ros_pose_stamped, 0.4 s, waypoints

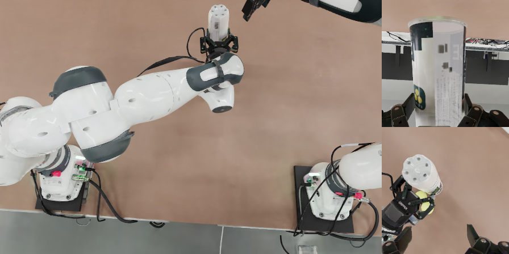R 489 -156 370, 4 11 -99, 74 -67 -4, 85. L 521 -47 228, 99 6 -10, -6 99 -8, 75. Camera -160 24 1071, 31 1 -95, 7 -100 1
right_pose: {position: {x: 0.4890, y: -0.1563, z: 0.3697}, orientation: {x: -0.914, y: -0.403, z: -0.042, w: 0.040}}
right_gripper: {position: 0.0848}
left_pose: {position: {x: 0.5212, y: -0.0468, z: 0.2281}, orientation: {x: -0.050, y: 0.740, z: -0.008, w: 0.671}}
left_gripper: {position: 0.0746}

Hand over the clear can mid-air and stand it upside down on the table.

right_pose: {position: {x: 0.5136, y: -0.1213, z: 0.3683}, orientation: {x: -0.925, y: -0.380, z: -0.013, w: 0.015}}
right_gripper: {position: 0.0854}
left_pose: {position: {x: 0.5320, y: -0.0749, z: 0.2272}, orientation: {x: 0.020, y: 0.720, z: -0.043, w: 0.693}}
left_gripper: {position: 0.0342}
